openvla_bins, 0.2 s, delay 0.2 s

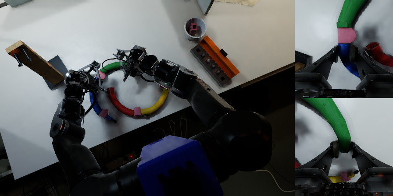R -65 -139 932, -15 5 99, 51 -85 12, 30. L -231 -74 920, 12 -6 99, 86 51 -7, 30. Camera 919, 0 -16 -99

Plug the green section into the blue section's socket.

128 128 128 128 128 128 0 127 130 129 126 126 130 187
